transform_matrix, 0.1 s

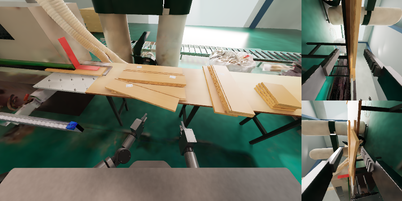R 369 -195 81, 98 -3 -17, -17 1 -99, 34. L 475 35 10, 88 -48 0, 1 0 100, 46. Base. Camera 84 2 630, 67 -1 -74, 0 -100 1
right matrix: -0.033 -0.171 0.985 0.369 -0.999 0.010 -0.031 -0.195 -0.005 -0.985 -0.171 0.081; gripper: 0.034
left matrix: 0.476 0.005 0.880 0.475 0.880 0.002 -0.476 0.035 -0.004 1.000 -0.004 0.010; gripper: 0.046
base: 0.000 0.000 0.000

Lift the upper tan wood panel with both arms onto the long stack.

right gripper: 0.033
left matrix: 0.476 0.006 0.880 0.475 0.880 0.002 -0.476 0.034 -0.005 1.000 -0.004 0.010; gripper: 0.045
base: 0.008 0.006 0.011
